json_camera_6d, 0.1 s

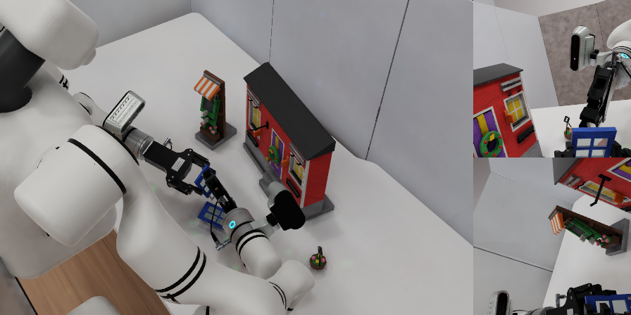R -53 40 1109, -40 -52 75, 42 62 66, 12. L -68 47 1140, 86 46 -22, -51 76 -40, 46. Camera 989, 0 -68 -73
{"right": {"position": [-0.053, 0.040, 1.109], "rotation": [0.813, -0.582, 0.029, 0.421, 0.622, 0.660], "gripper": 0.012}, "left": {"position": [-0.068, 0.047, 1.140], "rotation": [0.013, -0.458, -0.889, -0.507, 0.763, -0.401], "gripper": 0.046}}

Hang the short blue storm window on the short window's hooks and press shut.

{"right": {"position": [-0.053, 0.040, 1.109], "rotation": [0.813, -0.582, 0.028, 0.422, 0.621, 0.660], "gripper": 0.009}, "left": {"position": [-0.068, 0.047, 1.140], "rotation": [0.012, -0.459, -0.888, -0.507, 0.763, -0.401], "gripper": 0.062}}
